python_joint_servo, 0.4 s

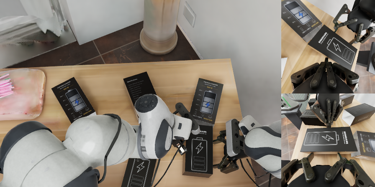R joints 80 -39 -111 -160 -8 157 -106, 346 -276 41, 4 62 -79, 99 -10 -3, 88. L joints -41 23 -9 -127 -42 158 51, 371 -162 58, -8 -38 -92, -87 -43 25, 0. Camera -31 -9 1274, 46 -1 -89, -2 -100 0
right.servo_j([1.396, -0.682, -1.931, -2.793, -0.132, 2.737, -1.843])
right.gripper.move(0.088)
left.servo_j([-0.715, 0.408, -0.154, -2.222, -0.727, 2.763, 0.893])
left.gripper.move(0.000)

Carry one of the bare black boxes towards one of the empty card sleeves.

right.servo_j([1.456, -0.756, -1.956, -2.743, -0.127, 2.696, -1.852])
left.servo_j([-0.750, 0.441, -0.141, -2.171, -0.698, 2.764, 0.825])
